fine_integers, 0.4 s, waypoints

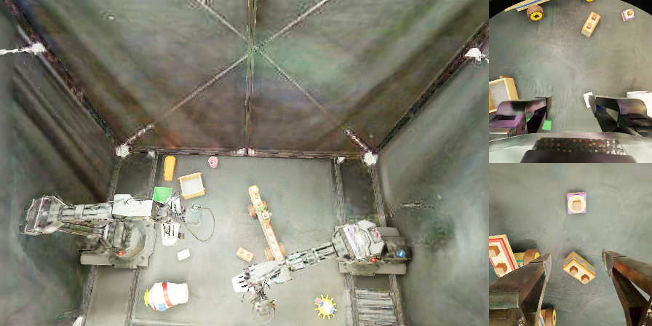R -136 -42 130, 0 -5 -100, -30 95 -5, 51. L 20 214 231, 2 -30 -95, -100 -4 -1, 50. Camera -219 11 1244, 44 0 -90, 3 -100 2
-13551,-4225,12961,4832,-30960,741,5119,1961,21441,23124,21048,-20183,3392,5025

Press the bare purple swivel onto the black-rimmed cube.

-16025,-4541,8649,4959,-31055,520,5220,1967,21435,23145,21072,-20165,3385,5110
